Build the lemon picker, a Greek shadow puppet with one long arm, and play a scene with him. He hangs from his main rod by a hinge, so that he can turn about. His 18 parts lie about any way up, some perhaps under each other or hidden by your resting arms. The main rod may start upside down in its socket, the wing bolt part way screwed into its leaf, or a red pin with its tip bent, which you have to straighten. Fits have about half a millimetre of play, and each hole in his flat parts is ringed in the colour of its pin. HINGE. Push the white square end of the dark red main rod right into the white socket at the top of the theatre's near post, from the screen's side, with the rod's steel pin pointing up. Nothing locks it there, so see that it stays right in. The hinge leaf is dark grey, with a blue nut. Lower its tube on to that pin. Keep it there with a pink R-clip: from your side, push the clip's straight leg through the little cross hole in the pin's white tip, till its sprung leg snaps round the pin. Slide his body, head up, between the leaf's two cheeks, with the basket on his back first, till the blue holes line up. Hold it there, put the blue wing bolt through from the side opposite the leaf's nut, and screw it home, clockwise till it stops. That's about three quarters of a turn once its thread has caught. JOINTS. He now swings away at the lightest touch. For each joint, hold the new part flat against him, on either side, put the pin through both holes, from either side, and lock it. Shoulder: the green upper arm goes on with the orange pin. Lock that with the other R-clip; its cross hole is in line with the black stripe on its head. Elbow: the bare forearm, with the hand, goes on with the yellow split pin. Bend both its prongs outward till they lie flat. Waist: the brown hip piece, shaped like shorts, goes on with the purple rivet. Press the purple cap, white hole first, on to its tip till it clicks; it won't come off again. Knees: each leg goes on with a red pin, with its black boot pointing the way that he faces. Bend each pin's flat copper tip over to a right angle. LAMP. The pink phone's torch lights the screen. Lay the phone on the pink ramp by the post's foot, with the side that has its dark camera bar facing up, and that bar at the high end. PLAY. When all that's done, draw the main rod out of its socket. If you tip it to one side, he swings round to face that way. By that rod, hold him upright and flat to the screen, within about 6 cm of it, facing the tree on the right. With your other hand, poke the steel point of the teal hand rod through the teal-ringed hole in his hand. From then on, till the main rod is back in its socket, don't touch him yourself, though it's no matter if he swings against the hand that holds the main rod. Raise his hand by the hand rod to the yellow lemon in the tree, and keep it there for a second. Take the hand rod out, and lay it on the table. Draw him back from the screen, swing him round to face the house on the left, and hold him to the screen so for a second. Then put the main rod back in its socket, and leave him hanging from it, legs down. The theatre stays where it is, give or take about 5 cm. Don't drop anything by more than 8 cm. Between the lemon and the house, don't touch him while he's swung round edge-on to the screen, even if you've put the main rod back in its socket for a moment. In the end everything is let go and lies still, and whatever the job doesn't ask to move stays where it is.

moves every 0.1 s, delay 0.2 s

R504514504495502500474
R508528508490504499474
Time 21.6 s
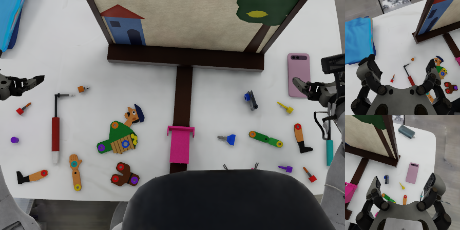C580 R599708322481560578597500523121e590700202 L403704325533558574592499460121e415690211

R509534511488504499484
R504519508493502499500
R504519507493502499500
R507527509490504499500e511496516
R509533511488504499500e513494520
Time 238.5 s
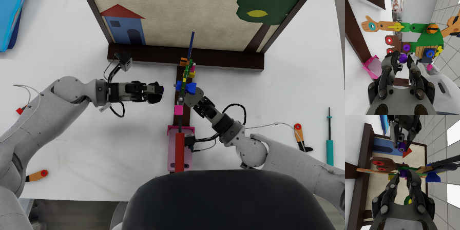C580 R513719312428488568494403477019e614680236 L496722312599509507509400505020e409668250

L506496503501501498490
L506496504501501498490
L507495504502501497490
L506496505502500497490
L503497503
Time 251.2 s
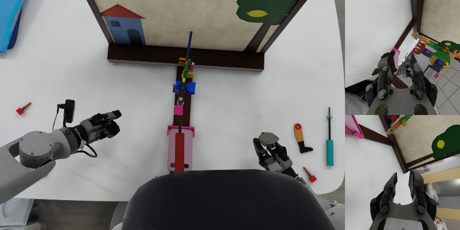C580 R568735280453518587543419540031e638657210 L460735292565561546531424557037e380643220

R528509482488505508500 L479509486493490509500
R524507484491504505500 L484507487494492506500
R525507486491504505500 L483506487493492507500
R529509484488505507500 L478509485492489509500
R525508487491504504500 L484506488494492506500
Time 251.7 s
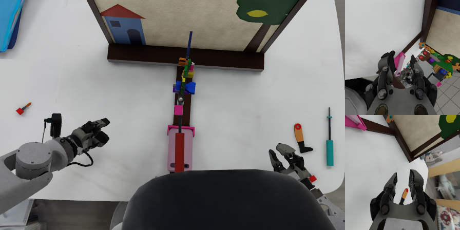C580 R580739273457528586555433550031e640649206 L451738286548574547530435570037e379637216

R524508486491504505500 L484507487493492506500
R527510483488505507500 L478508487493490509500
R524509485490504504500 L483506488494492507500
R524509485490504505500 L483507487493492507500
R527512483488505507500 L478509485492490509500
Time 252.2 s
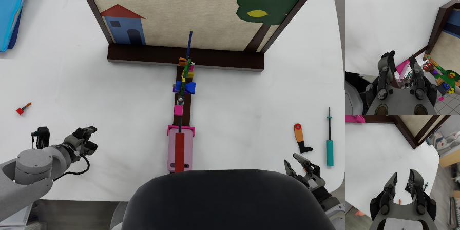C580 R592743266460539583567450556031e641643206 L441742281530584545525447581037e378634214

R524510486491504504500 L484506489495492506500
R522510486491504505500 L484506488494492506500
R525512482488505508500 L478509485492489509500
R522510486491504504500 L484506489494492507500
R522511486491504504500 L486506489494493506500
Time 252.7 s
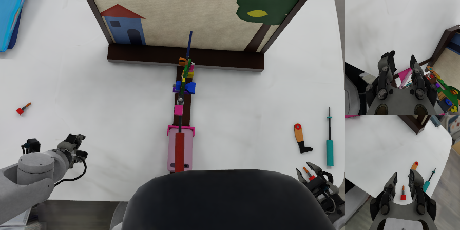C580 R602748259461549578576469557031e642639206 L431745275512592538517460590037e378633214

R524515482487505508500 L479508486492489509500
R521511486490504504500 L485506490495492506500
R520511487491504504500 L485506491495493506500
R523517482488506508500 L477508487492489510500
R519513486491504505500 L485506491494492507500
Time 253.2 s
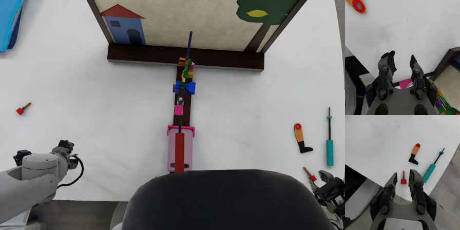C580 R613754251461559571582488555031e642637206 L422748268494596528506473596037e378635215

R507505495497501501500 L484506491495492506500
L475508487492488510500
L472510485491487511500e504517502
L475509486491487510500e504518502
L485507489494492506500
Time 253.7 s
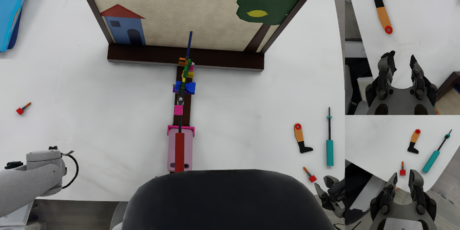C580 R619758247460564566586501552031e642638205 L409752260472596509489487599037e379640217

L488506493496494505500
L483506490494492507500
L483506490494492507500
L491503495497495504500
L493503497498496503500
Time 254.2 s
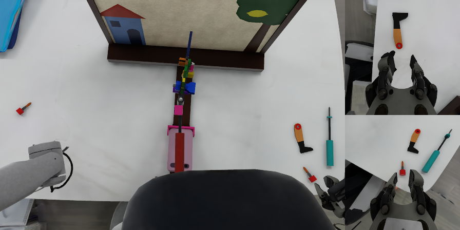C580 R619758247460564566586500552031e642638205 L401755254460592494475496597037e381646219

L492503496498496503500
L492503496498496503500
L493502496497496503500
L494502497498497503500
L494502498498497503500
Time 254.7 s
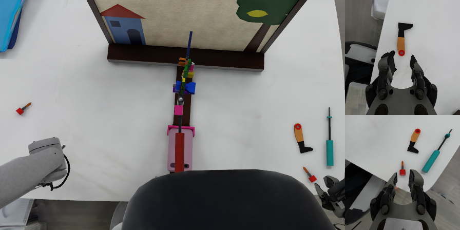C580 R619758246460564566586500552031e642638205 L396757252455588486468499595037e382648220

L494502497498497502500
L495502498498497502500
L497501499
hold
hold
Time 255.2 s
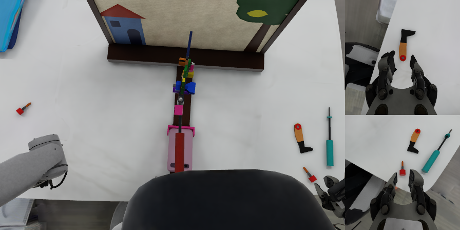C580 R619758247460564566586500552031e642638205 L393758249452585479462501593037e383651221

hold
R497506503 L499506499
R495511505 L498512498501501500500
R494510506 L497513497
R495508506 L498511495
R497507504 L499509497
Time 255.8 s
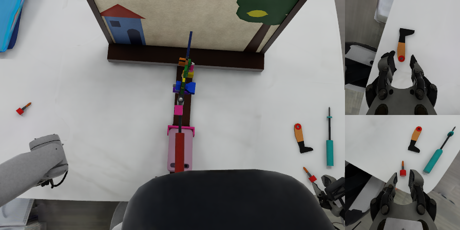C580 R618761247460564565586501551031e642640205 L392760250452585480462500593037e383652221

R498506503 L500508497
R499507502 L499508498
R499507502 L499508498
R499505501 L500506497
R499503501 L500504497
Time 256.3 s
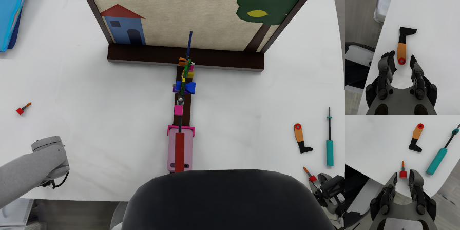C580 R618765248461564566586500551031e641644205 L392765250452585480462500593037e384654222

R499502501500500500468 L500503498499500500463e500498505
R499502501499500500468 L500502498499500500463e500498505
R497501499499500501481 L500500500500501500477
R497501498499500501481 L500500499500500500478
R497501498499500501481 L500500499500500500478
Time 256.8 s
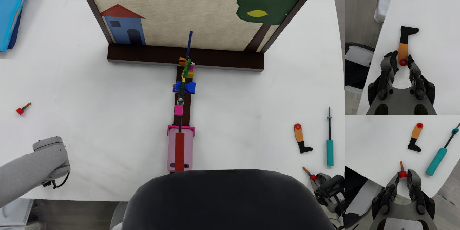C580 R618765249461564566586500551020e641645205 L392766249452585480463501593023e385655223

R497501498 L500500499500500500478
R497501498
R497501499
R497501498
R497501498
R497501498
R497501498
R498501499
R498501499
R498501498
R498501498
R498501498
R498501499
R498501499
R498487498 L500486500
R498473499 L501471500
R492474507505497497490 L513475510501502494490
R483482514508494495490 L526486519502504489490
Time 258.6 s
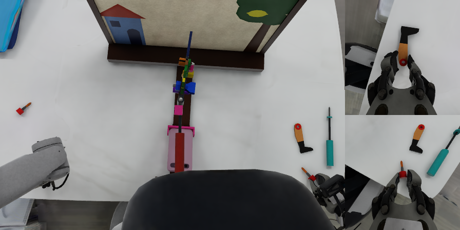C580 R617762249460564565586502551019e641643205 L392762248452585479463501593023e384653222

R477487516508494497490 L527490520503503489490
R478488520510495496490 L527492519503503489490
R476491520510494496490 L529493520503504489490
R473492520510493497490 L529494520502504489490
R474492521510493496490 L529494520502504488490
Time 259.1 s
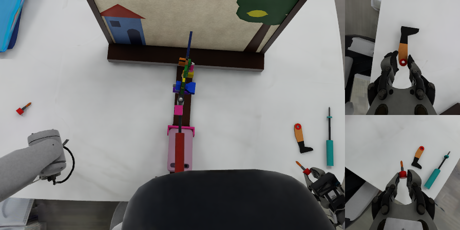C580 R608755255458559569580487559019e642639206 L404756256467593485469504595023e382648222

R473492522510494496490 L531494522503504487490
R474491521510494497490 L530494521503503488490
R473491521510493497490 L530494520502503489490
R474492521511493496490 L531494520502504488490
R474491521511494496490 L529494521503504488490
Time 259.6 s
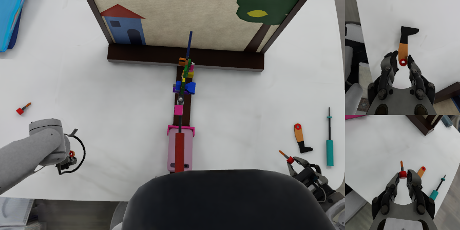C580 R594752264453550573571471565019e641644206 L419754265487599490477507597023e382648224

R474492520510494496490 L528494521502503488490
R472491521510493497490 L530494521502503488490
R474491521510494497490 L529494521503503489490
R474491522511494496490 L529494520503504488490
R473491521511493496490 L530494521502504488490
